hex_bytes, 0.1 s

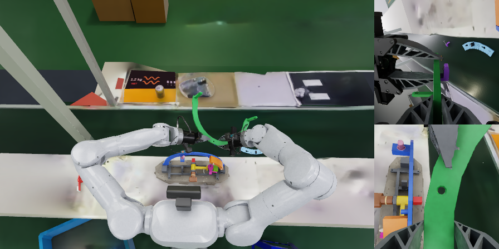R 141 996 511, -66 71 25, 13 -23 97, 26. L 84 966 525, 90 42 14, -44 86 25, 7. Camera 1317, -2 85 53, 100 2 0

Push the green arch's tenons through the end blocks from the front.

8008008008008008008AA800800800800800800FFF
